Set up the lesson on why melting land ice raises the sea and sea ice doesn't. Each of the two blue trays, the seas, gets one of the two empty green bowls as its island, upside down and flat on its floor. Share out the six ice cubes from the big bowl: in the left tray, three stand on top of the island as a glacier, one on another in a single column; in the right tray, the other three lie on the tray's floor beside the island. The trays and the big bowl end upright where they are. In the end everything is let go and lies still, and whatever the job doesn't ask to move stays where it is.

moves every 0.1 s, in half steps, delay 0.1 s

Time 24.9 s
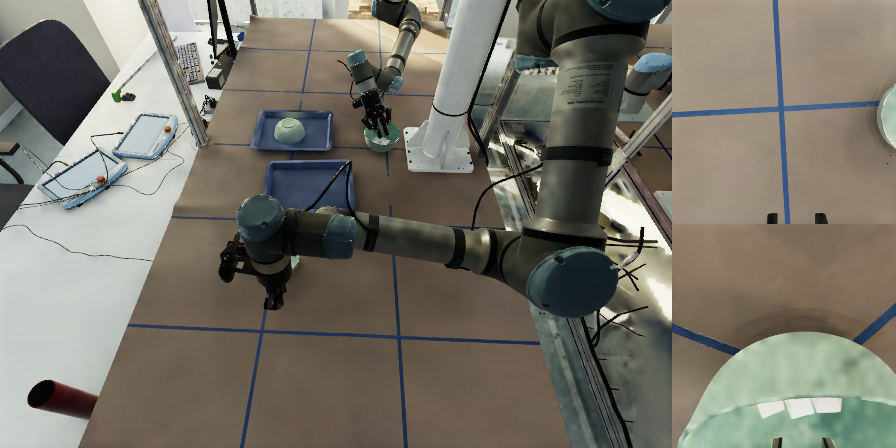C553 R550732529536574443587496550030 L464688335497600500511500599030

R504500498
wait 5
R502504496
R504508492
R507516484
R511524477
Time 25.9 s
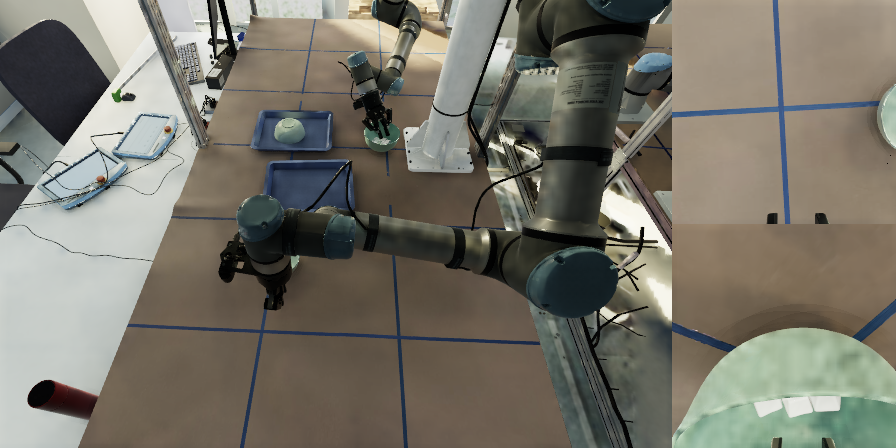C553 R551732528537573443586496550030 L464688335497600500511500599030

R512528475
R513528477
R513526479
R511524481
R509522483
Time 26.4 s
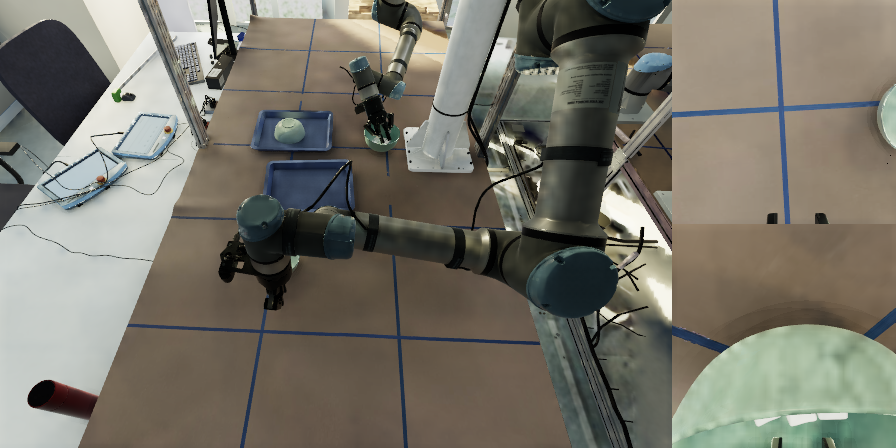C553 R553736525537573443586496550030 L464688335497600500511500599030

R509520485
R507518486
R505514490
R504510492
R502510498502492508500
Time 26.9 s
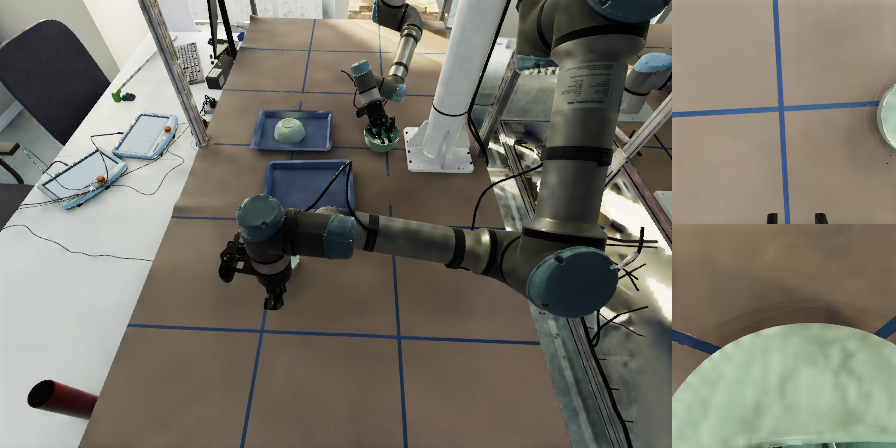C553 R554738523537573443586496550030 L464688335497600500511500599030

R500512502509484517500
R498514508514478525500
R497512510516472531500
R497512512518470535500
R495512514520468537500
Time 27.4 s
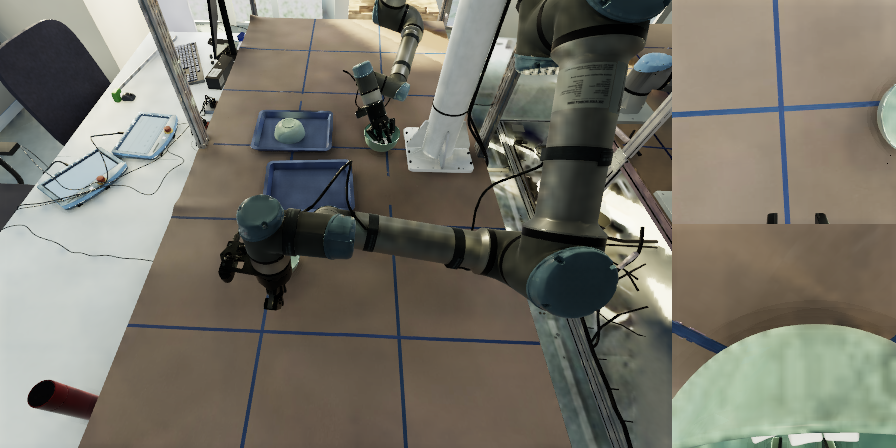C553 R554740523534579449583501556030 L464688335497600500511500599030

R495512514520466537500
R495512514520466537500
R497510512516474527500
R498506508511482519500
R498504506507490512470
